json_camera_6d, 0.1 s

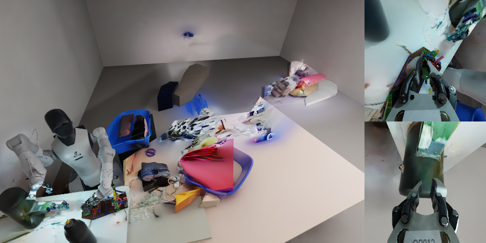R -1144 574 1382, -51 77 37, 36 59 -73, 21. L -743 677 1441, -69 68 24, -67 -73 14, 9. Camera 1658, 0 -78 -62
{"right": {"position": [-1.144, 0.574, 1.382], "rotation": [0.782, 0.237, 0.576, 0.358, 0.586, -0.727], "gripper": 0.021}, "left": {"position": [-0.743, 0.677, 1.441], "rotation": [-0.268, 0.066, -0.961, -0.674, -0.726, 0.138], "gripper": 0.009}}

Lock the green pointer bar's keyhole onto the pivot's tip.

{"right": {"position": [-1.143, 0.574, 1.382], "rotation": [0.782, 0.238, 0.576, 0.357, 0.586, -0.728], "gripper": 0.022}, "left": {"position": [-0.747, 0.680, 1.443], "rotation": [-0.268, 0.063, -0.961, -0.671, -0.729, 0.139], "gripper": 0.000}}
